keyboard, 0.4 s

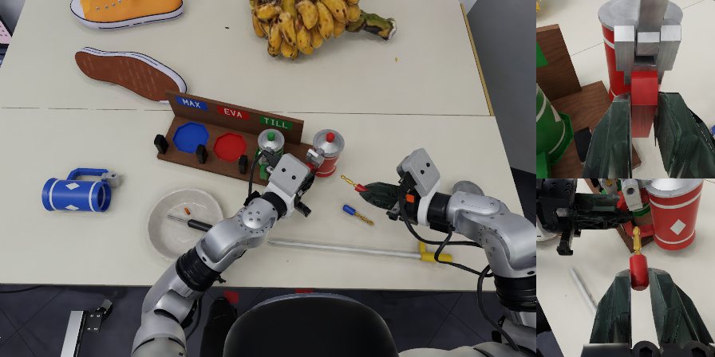R 172 551 212, -73 53 44, 64 28 72, 12. L 77 590 269, 60 34 72, 77 -1 -64, 14. Camera 678, 0 92 39, 100 0 0

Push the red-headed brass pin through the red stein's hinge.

R> a13 r1 w9 q1 x12 L> f1 x14
